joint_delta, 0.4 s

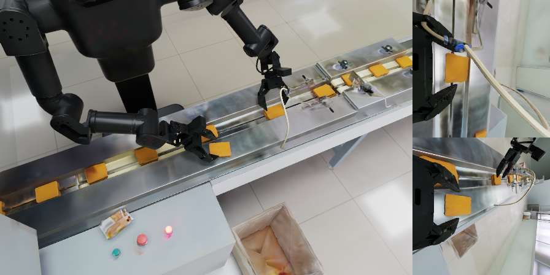R joints -16 -8 74 -83 -14 28 1, 239 238 57, 23 73 -64, 95 -31 -1, 82. L joints 42 34 23 -66 34 -5 -37, 151 579 29, 67 -8 -74, 0 -99 10, 95. Camera 748 -39 1087, -48 21 -85, 40 92 0

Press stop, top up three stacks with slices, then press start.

R490512512527495486494499 L481499487513492497503500
